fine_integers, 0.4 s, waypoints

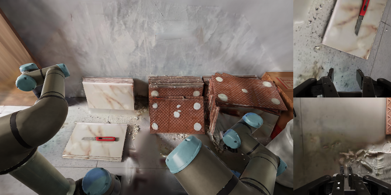R 238 -407 65, 0 1 -100, 100 -2 0, 10. L 371 691 218, -28 -9 -96, -91 -29 29, 49. Camera -128 58 930, 67 4 -74, 4 -100 -3
23764,-40713,6545,-22393,-21951,-167,969,37105,69134,21756,23372,-17001,-2527,4946

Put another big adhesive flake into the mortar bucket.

22815,-45606,19677,-15062,-27424,-1918,0,37104,69129,21759,23394,-16989,-2509,4930
